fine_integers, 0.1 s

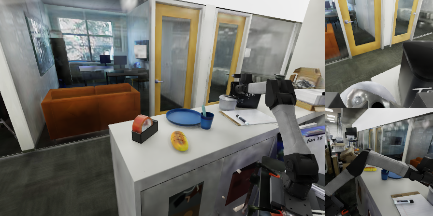R 344 -598 109, 49 -83 -27, -86 -50 0, 38. Camera 197 624 434, 49 -79 -37, -85 -53 2
34358,-59786,10885,18315,-10525,13930,3834

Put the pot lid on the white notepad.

34355,-59754,10639,18339,-10556,13887,3775
